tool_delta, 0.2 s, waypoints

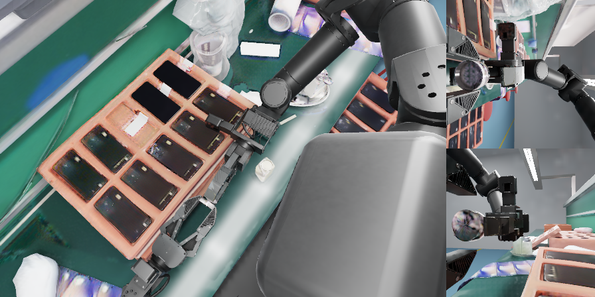R -33 654 106, -53 3 -85, 2 100 2, 74. L -42 653 96, 61 0 79, 79 0 -61, 42. Camera 844, 0 94 35, 100 0 0

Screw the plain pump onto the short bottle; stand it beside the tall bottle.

R502500500500500500499 L500500500500500500486
